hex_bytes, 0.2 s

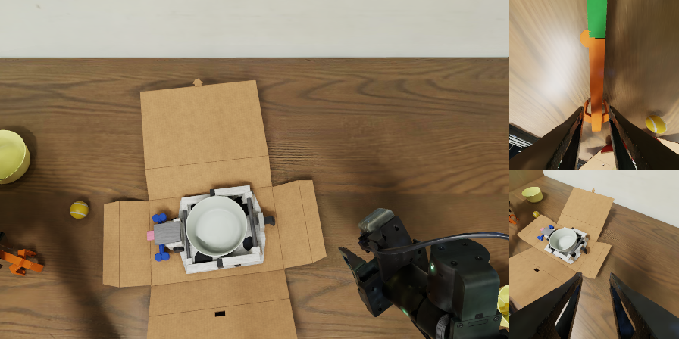R 152 603 115, -44 65 62, 82 0 57, 38. L -480 767 129, 14 99 -4, 32 -1 95, 34. Camera 818, 0 93 37, 100 0 0

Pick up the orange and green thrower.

8008008008008008009788028047F78047F97FFA39
